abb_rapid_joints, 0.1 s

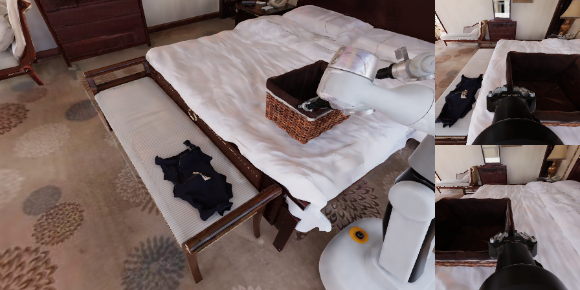R joints 1 19 -49 125 104 -16 54, 540 -239 254, 78 5 -62, 5 -100 -3, 15. L joints 131 46 -77 -125 -125 -20 -62, 539 161 250, 79 2 -61, 4 -100 1, 14. Camera 11 915 884, 58 -36 -73, -53 -85 0
T_ROB_R: MoveAbsJ [0.7,18.9,-48.7,124.9,104.2,-16.1,53.7], vmax, fine, tool0;
T_ROB_R: g_MoveTo 14.6;
T_ROB_L: MoveAbsJ [131.5,46.3,-77.0,-124.7,-124.7,-19.5,-62.5], vmax, fine, tool0;
T_ROB_L: g_MoveTo 14.4;

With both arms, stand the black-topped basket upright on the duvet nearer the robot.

T_ROB_R: MoveAbsJ [-5.5,14.4,-47.2,128.1,100.0,-13.4,51.8], vmax, fine, tool0;
T_ROB_R: g_MoveTo 0.0;
T_ROB_L: MoveAbsJ [133.9,48.6,-76.0,-127.7,-121.6,-24.7,-66.3], vmax, fine, tool0;
T_ROB_L: g_MoveTo 0.0;
